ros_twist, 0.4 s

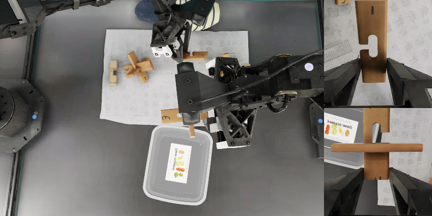R -24 -56 245, -4 37 -93, 99 12 1, 27. L 164 -15 86, -43 -37 -82, -88 36 30, 27. Camera -141 14 790, 22 3 -98, 3 -100 -2

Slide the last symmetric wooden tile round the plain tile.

right_twist: {linear: {x: 0.000, y: 0.000, z: 0.000}, angular: {x: 0.00, y: 0.00, z: 0.00}}
right_gripper: {position: 0.000}
left_twist: {linear: {x: -0.060, y: -0.013, z: 0.068}, angular: {x: -0.48, y: 0.37, z: -0.31}}
left_gripper: {position: 0.000}
